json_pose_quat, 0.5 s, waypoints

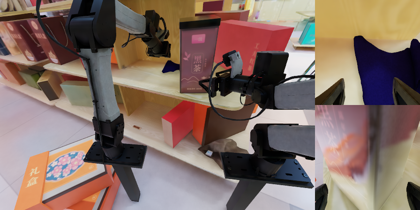R 252 -101 66, 69 71 -16, 72 -70 -1, 98. L 493 110 87, 72 -23 -66, -29 -96 1, 60. Camera -256 -3 319, 78 19 -59, 17 -98 -9
{"right": {"position": [0.252, -0.101, 0.066], "rotation": [0.255, -0.702, -0.293, -0.596], "gripper": 0.098}, "left": {"position": [0.493, 0.110, 0.087], "rotation": [0.067, 0.900, -0.132, 0.409], "gripper": 0.060}}

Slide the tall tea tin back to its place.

{"right": {"position": [0.259, -0.096, 0.064], "rotation": [0.265, -0.697, -0.305, -0.592]}, "left": {"position": [0.461, 0.186, 0.118], "rotation": [0.062, 0.882, -0.124, 0.450]}}
